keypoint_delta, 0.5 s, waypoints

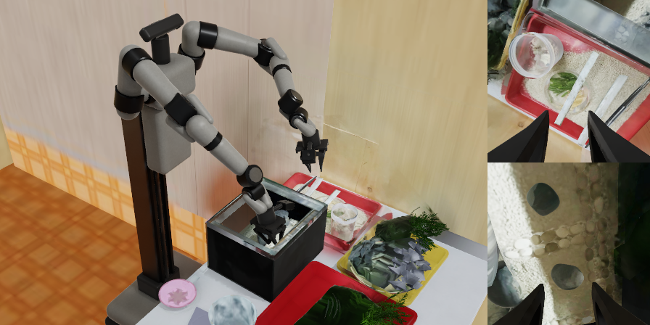R 96 1215 1322, 25 96 -10, 68 -24 -69, 40. L 240 1066 1522, 19 97 -14, -96 22 19, 33. Camera 1337, 0 56 83, 100 0 0

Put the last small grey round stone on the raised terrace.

R467510509483485565436525547 L500500500495501501504499499
